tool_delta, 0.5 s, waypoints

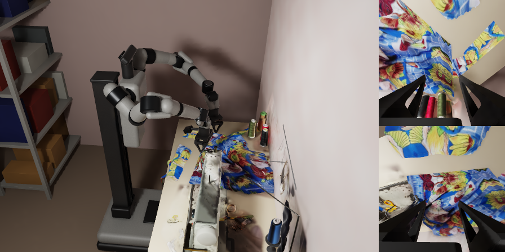R 75 1095 1404, -1 100 0, 36 0 93, 71. L 136 1085 1571, 1 100 0, -40 1 92, 73. Camera 1235, 0 56 83, 100 0 0

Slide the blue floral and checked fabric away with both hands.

R514496484500499499519 L508514487500501499517
